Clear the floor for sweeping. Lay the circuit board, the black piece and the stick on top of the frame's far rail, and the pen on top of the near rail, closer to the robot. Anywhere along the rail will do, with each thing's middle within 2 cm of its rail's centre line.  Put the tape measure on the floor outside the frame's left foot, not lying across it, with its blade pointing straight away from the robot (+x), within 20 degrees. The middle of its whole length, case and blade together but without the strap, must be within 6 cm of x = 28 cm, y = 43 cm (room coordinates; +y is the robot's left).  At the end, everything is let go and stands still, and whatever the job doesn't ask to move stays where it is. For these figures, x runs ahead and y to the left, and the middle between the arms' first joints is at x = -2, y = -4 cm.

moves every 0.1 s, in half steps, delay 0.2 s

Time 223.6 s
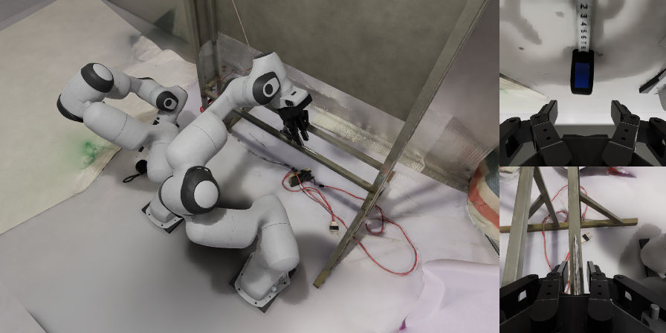C554 R551747450544583465433504426024e461705371 L383823492449557436578500438064e369702465

R551506404493512493500 L516474502509492491466
R540502425493506493500 L512476500507494491475
R542504425495506493500 L515472496510492489484
R544506423495506491500 L521466493512490485493
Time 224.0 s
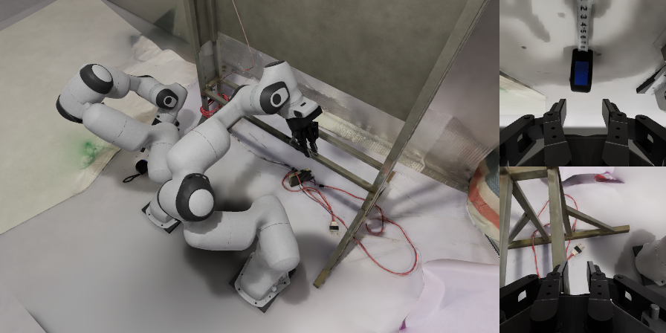C554 R558749437541582461427504432024e459708368 L385821494451560436579500439039e369701462

R550508414495508491500e487518474 L529458494514488484500
R542506427495504493500e491514479 L525468493512490485500
R542508425495504493500 L529460492516488482500
R544510423495506493500 L538452489519486480500
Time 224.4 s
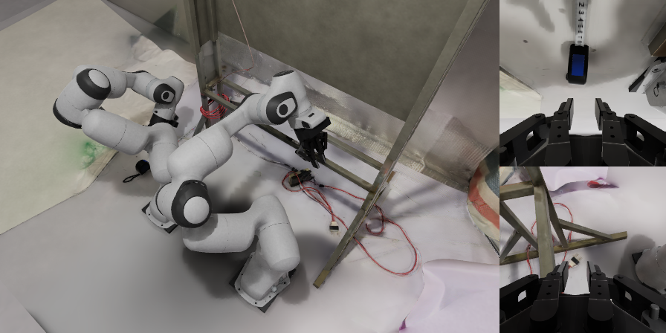C554 R564750427541581459423506436024e457710366 L387815495457565437582499443027e370699454

R549512416493508493500 L544440488523484477500
R540508429493504495500 L534450486519486480500
R542508427493506495500 L533446482521486481500
R544508423495506493500 L537440479523486481500
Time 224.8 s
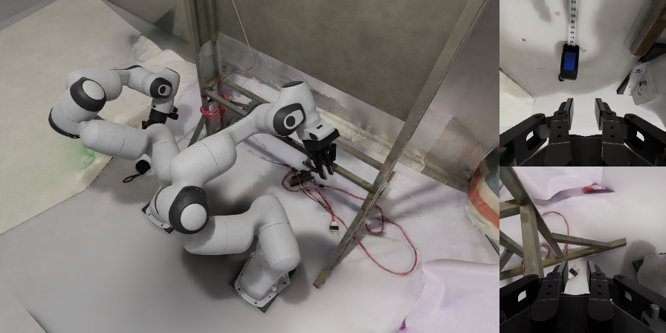C554 R569753417540581457420508441024e456712364 L392808495466573441585497448027e369700442

R552510414495508493500 L543430477525486479500
R544506427493506493500 L535442478522488485500
R546506423493508493500 L536442474524486485500
R549506420493508493500 L540440469526484485500
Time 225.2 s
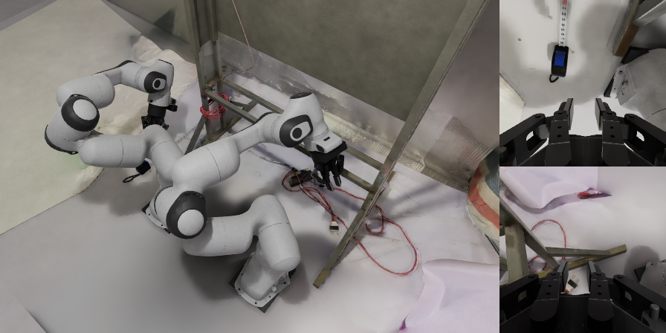C554 R575756407539581456417510445024e454714363 L397799495476581446588494453027e367705429

R554506410493510493500e493508521 L547432466530482486500
R544504423493508495500e496504518 L536446468526486489500
R544504423492508497500 L539446467527484492500
R547504421493508495500 L545444462529484492500
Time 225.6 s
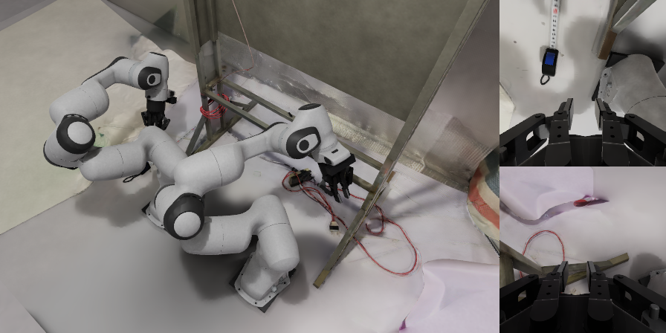C554 R581758397539580454415512450024e453715365 L402789493486588454590492457027e366712417

R554506412493508495500 L554436459531482492500
R546502425493506495500 L541452463527484495500
R547502421490506497500 L543454463527482495500
R551500420490508497500 L552456460529480496500
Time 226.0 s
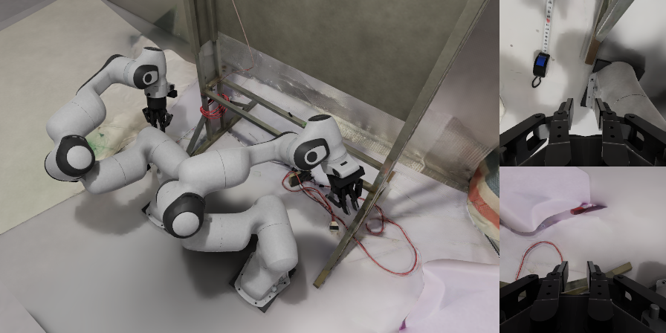C554 R587761388538579452412514454024e454714368 L409780490493593465592492461027e366720406

R558502413490508497500 L560450457531480498500
R548502428492506499500 L545462462526482499500e521564436
R550504428492506499500 L549468462526482501500e529558435
R554502426492506499500 L556472461528478502500
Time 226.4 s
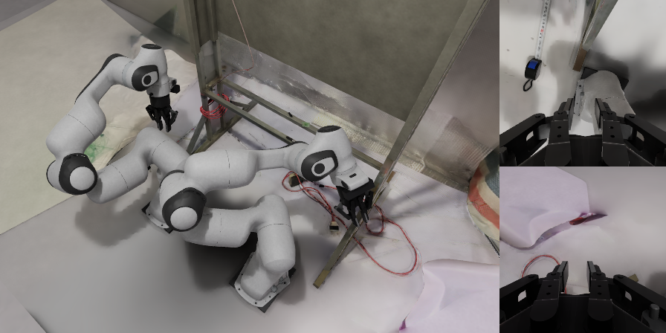C554 R594762377538577450411517458024e454714373 L418771487498597477594494466027e366728399

R561502417492508499500e554442551 L568472461530476504500
R550502430492506501500e551446541 L554482473526480503500
R552504430494506503500 L560490476528478504500e531544452
R556504429494508501500 L568496477530478504500e530542454
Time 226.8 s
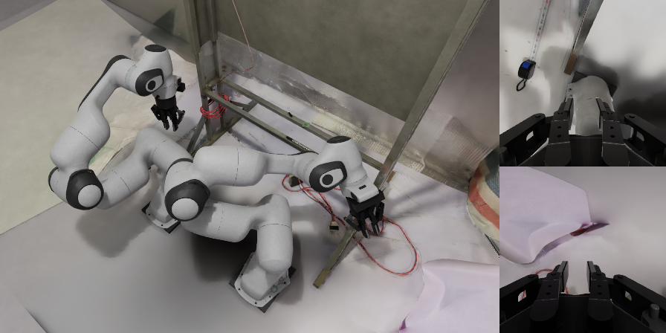C554 R600763367539576448410520462024e458710380 L426764482499599487596498471027e369732393

R565502420494508501500 L580496474534474504500
R553500432494508501500 L561502482527478506500
R558500431494508503500 L561510484527476506500
R563496432494508503500 L565518484527476506500
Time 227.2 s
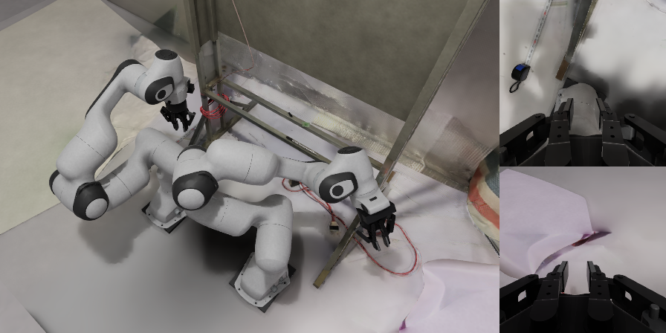C554 R607764358538575446409521465024e465704386 L437761477497600500597502478027e372735389

R573492423494508501500 L577522482531474506500
R563494436496508501500e597434513 L560522488526478505500
R567496434496508503500e608430504 L560528490527480506500
R573496435496508503500 L564536492527478506500
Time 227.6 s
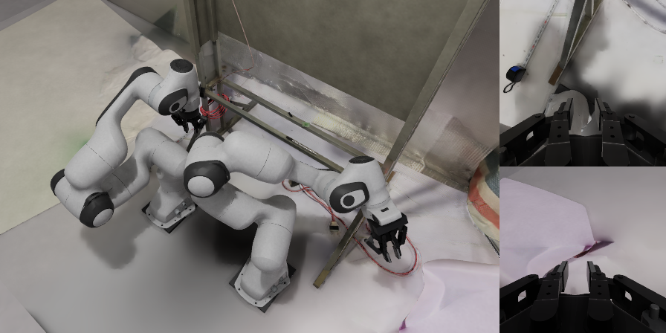C554 R614765349537574444408522468024e474697392 L448761474494599511599508487027e375736386

R584494428496508503500 L574542492531478508500
R573496439496506503500 L557538495525480507500e494480511
R577498438495506505500 L552546501525480507500e498470514
R583498438495506505500 L556552503526480505500
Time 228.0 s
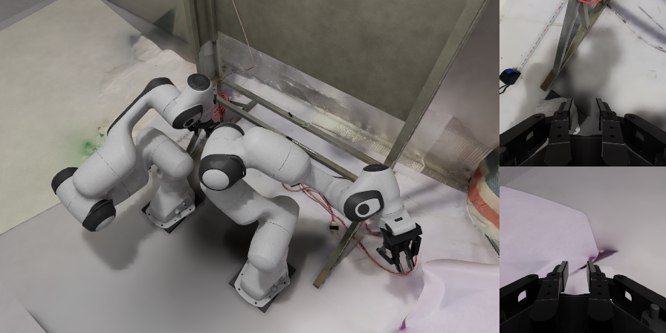C554 R621764340535573442407522472024e486690393 L458764472490597524599512496027e376736385

R592496433493506505500 L564562500527480506500
R580496446494504503500 L548554502523482507500
R584498445496504503500 L545558510525482507500
R588500443496504503500 L546564516527480506500
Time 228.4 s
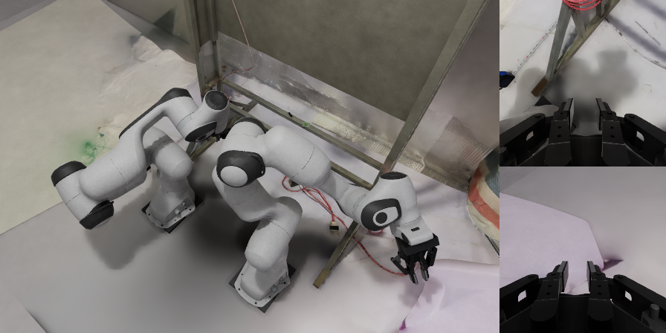C554 R630764332533573440406522475024e499684391 L467769471485593535599514504027e377732386

R597498436495504505500 L552572519530480504500
R584498447495502505500 L538562517524482505500
R588500443497502506500 L535566527526482505500
R590500441497504504500 L536570535528480504500
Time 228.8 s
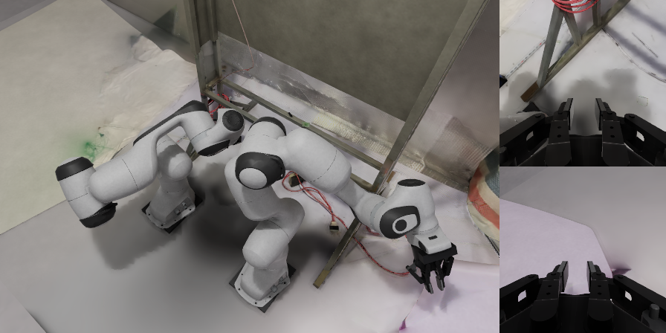C554 R639763325531572438405521477024e511680387 L476777471481587545598516511027e382727385

R593498438496504503500 L541576538530480502500
R582498444495504505500 L532564534524482503500
R574500447497504506500 L526558534520484503500e589488467
R567500450497504506500 L522550531516486500500e583494469
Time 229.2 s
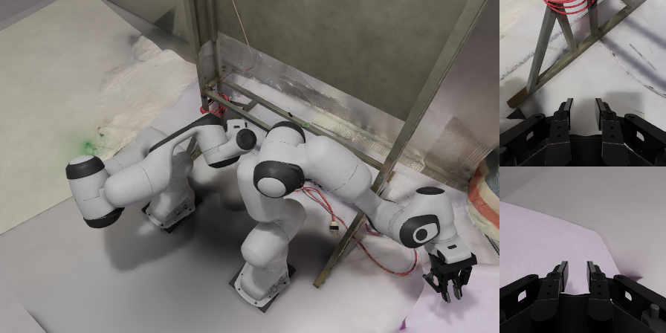C554 R649763319531573439405521477024e522678381 L482787474477580555597515519027e391723382

R561498454495504505500 L520544531516488500500
R552496456495504505500 L516536528516488500500
R545496462493504505500 L513530526514490500500
R539496467493504505500 L509526523512490500500
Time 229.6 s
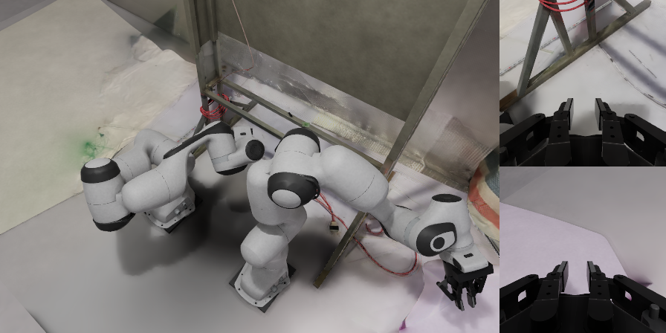C554 R657764314530574439405521478024e530678374 L486794477474575560596515523027e401721379

R534496470493504505500 L507524521510490499500
R530496470495504505500 L505522521510490499500
R530494470496502503500 L505522521508492499500
R529494467494502503500 L505522521508492499500
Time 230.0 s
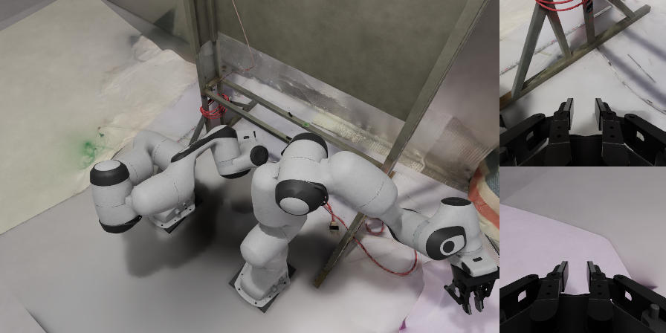C554 R661764312529574439404520479024e534678370 L488797479472572563596514526027e406721377

R524494471493502505500 L501518520508492499500e532518484
R520496474493502505500 L500514518506492499500e526518485
R515496480493502505500 L498508516506494497500
R513494481493502505500 L496502518506494497500
